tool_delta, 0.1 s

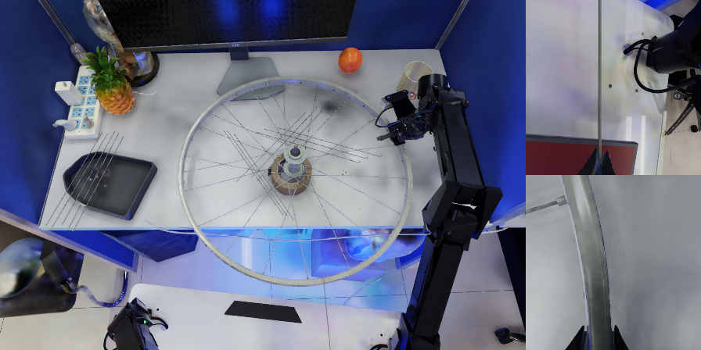R 342 833 485, -10 96 26, 94 1 35, 13. L 116 749 -154, 44 78 44, 85 -52 6, 1. Camera 886, -2 91 41, 100 2 0

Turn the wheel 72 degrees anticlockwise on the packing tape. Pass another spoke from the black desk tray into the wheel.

R500500500500500500487 L535506517506501506499
